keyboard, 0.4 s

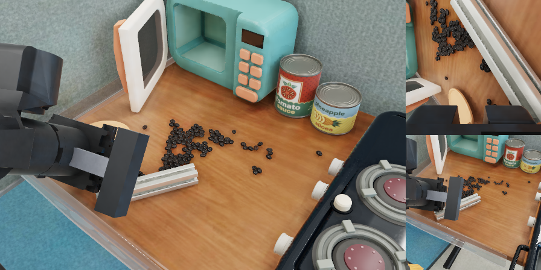R -172 371 412, 30 70 65, -28 72 -64, 4. Camera 393, 0 65 76, 100 1 0

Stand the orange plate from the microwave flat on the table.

> a1 s1 z15
